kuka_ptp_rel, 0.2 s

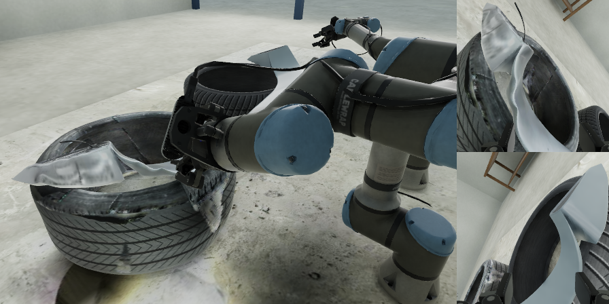R joints -145 -141 -33 -106 165 -40, 563 -867 394, 78 56 -26, 11 -55 -83, 63. L joints -19 -92 -81 -117 28 57, 501 587 490, 80 -43 -42, 3 -67 74, 64. Camera 201 1022 788, 37 -78 -51, -90 -43 0

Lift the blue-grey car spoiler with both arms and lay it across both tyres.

END
